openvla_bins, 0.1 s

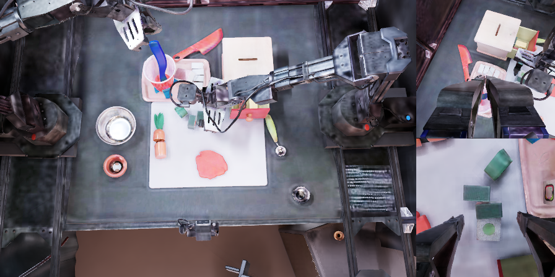R -16 -75 1045, -40 18 90, 10 -97 24, 62. L -118 -255 806, 57 -3 82, 36 91 -22, 0. Camera 1070, 1 -24 -97

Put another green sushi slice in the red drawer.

128 129 136 128 129 126 250 128 128 128 128 128 128 0
